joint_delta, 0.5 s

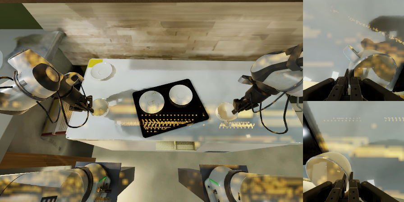R joints -6 3 -15 -149 9 133 -31, 331 -417 88, -26 21 -94, 1 -98 -22, 8. L joints 7 -3 9 -156 -19 137 10, 326 358 92, -17 -30 -94, 38 -90 21, 6. Camera 84 19 709, 44 2 -90, 2 -100 -1

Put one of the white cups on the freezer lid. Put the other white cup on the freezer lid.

R460558472559491485423492 L559514562515547487598495
